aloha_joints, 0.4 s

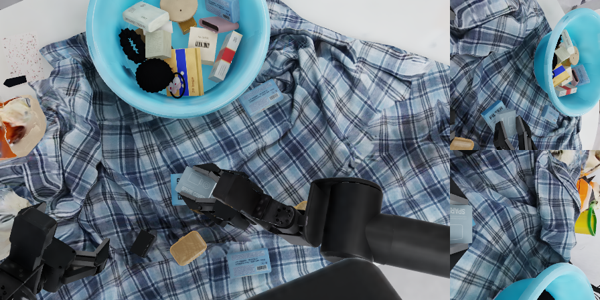R joints 0 -33 54 -116 -24 25 -15, 310 37 55, 61 60 -52, 70 -71 0, 44. L joints 21 107 -29 -136 64 -3 10, 298 226 163, 48 -53 -70, -74 -67 0, 106. Camera 153 36 1093, 19 -7 -98, -33 -94 0
[0.368, 1.861, -0.505, -2.373, 1.115, -0.057, 0.172, 1.00, -0.006, -0.585, 0.944, -2.020, -0.411, 0.437, -0.267, 0.41]

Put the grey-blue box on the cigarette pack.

[0.368, 1.861, -0.505, -2.373, 1.115, -0.057, 0.172, 1.00, -0.011, -0.577, 0.952, -1.988, -0.401, 0.416, -0.253, 0.64]
